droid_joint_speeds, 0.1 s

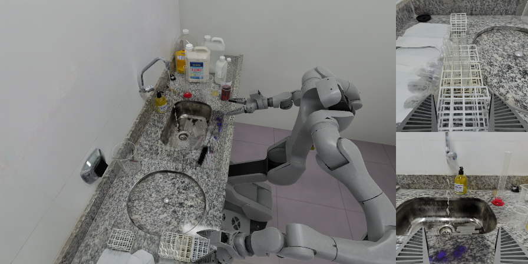R joints -157 -10 13 -167 17 -26 -9, 366 -271 272, 93 -4 -35, -3 -100 2, 119. L joints 151 49 -71 -127 -78 53 1, 398 539 236, 71 4 -70, 5 -100 -1, 96. Camera 360 724 1153, 13 -64 -75, -98 -20 0

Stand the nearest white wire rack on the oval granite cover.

[0.00, 0.00, 0.00, 0.00, 0.00, 0.00, 0.00, 0.01, -0.01, -0.05, -0.04, -0.15, -0.16, 0.07, 0.18, 0.23]
